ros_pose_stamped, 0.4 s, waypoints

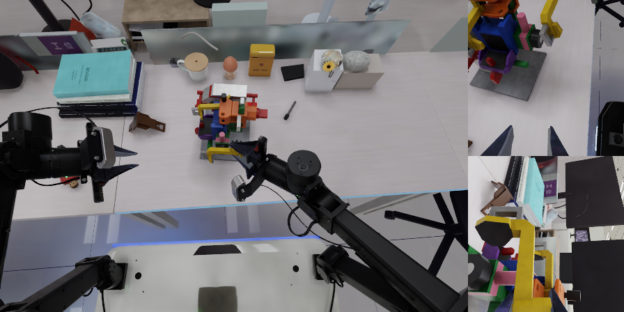R 280 -46 251, 58 79 -19, 27 4 96, 24. L 247 187 281, 25 -79 -56, -97 -20 -15, 26. Camera 32 -29 793, 39 -3 -92, -4 -100 1
right_pose: {position: {x: 0.2799, y: -0.0463, z: 0.2507}, orientation: {x: 0.311, y: 0.707, z: 0.621, w: 0.135}}
right_gripper: {position: 0.0242}
left_pose: {position: {x: 0.2468, y: 0.1871, z: 0.2805}, orientation: {x: 0.663, y: -0.583, z: 0.403, w: 0.242}}
left_gripper: {position: 0.0257}

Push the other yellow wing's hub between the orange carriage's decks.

right_pose: {position: {x: 0.2776, y: 0.0491, z: 0.2706}, orientation: {x: 0.140, y: 0.735, z: 0.642, w: 0.165}}
right_gripper: {position: 0.0000}
left_pose: {position: {x: 0.2469, y: 0.1873, z: 0.2805}, orientation: {x: 0.663, y: -0.583, z: 0.403, w: 0.241}}
left_gripper: {position: 0.0259}
